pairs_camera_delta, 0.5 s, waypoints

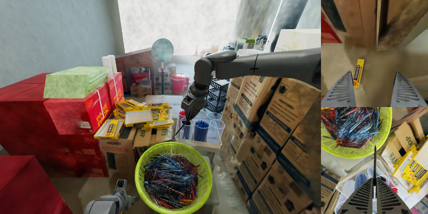R 162 62 738, -4 66 75, -72 -54 44, 7. L -194 540 770, 1 49 87, 100 -1 -1, 119. Base. Camera 670, -1 -86 -51

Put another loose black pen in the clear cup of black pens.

R: position x=+19 y=-95 z=+38 rotation rx=+18.3 ry=-8.7 rz=-24.8 grip=-4 | L: position x=+0 y=+0 z=+0
